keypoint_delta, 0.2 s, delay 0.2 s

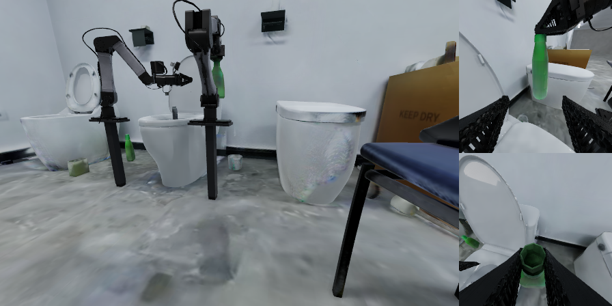R -76 -228 1233, 0 42 91, 100 0 0, 31. L -238 -114 1206, 97 -2 23, 23 1 -97, 81. Camera 527, 0 28 96, 100 0 0

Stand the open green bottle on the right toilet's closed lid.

R540486494558496502496495497 L456505490500510494499511503
